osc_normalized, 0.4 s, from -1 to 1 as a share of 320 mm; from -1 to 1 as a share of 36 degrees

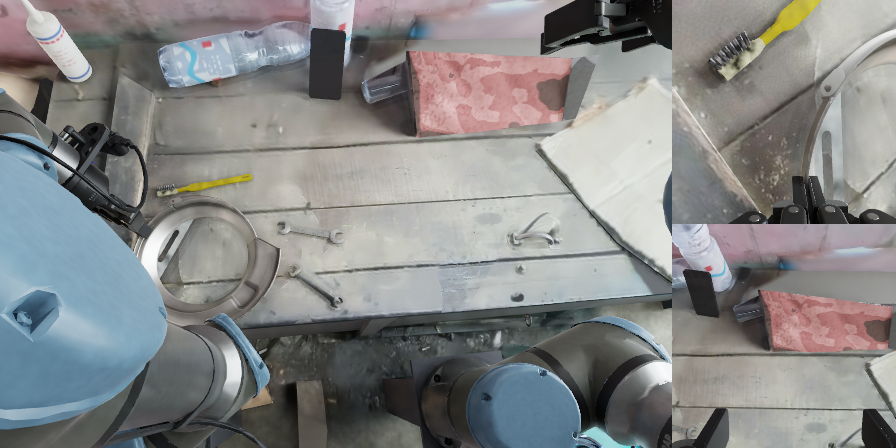R 370 -309 428, 47 2 -88, 0 -100 -2, 87. L 338 280 51, -22 -35 -91, -47 -78 42, 5. Camera 67 0 765, 34 -8 -94, -9 -99 5

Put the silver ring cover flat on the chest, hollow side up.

[0.000, 0.000, 0.000, 0.000, 0.000, 0.000, -1.00, -0.001, -0.001, -0.011, 0.000, 0.000, 0.000, 1.00]
